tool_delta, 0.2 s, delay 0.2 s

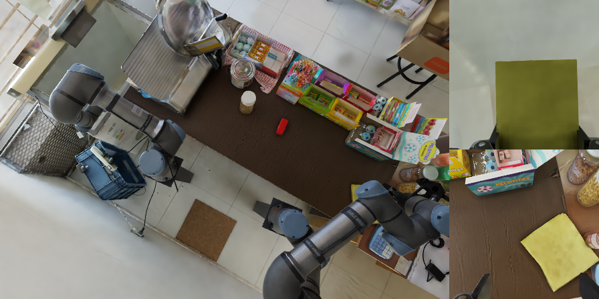R 654 998 -17, 17 96 20, 77 0 -64, 87. L -855 1505 614, -36 88 32, 66 0 75, 68. Camera 1330, 0 99 16, 100 0 0

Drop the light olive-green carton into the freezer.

R500500500500500500501 L502501503500500500460
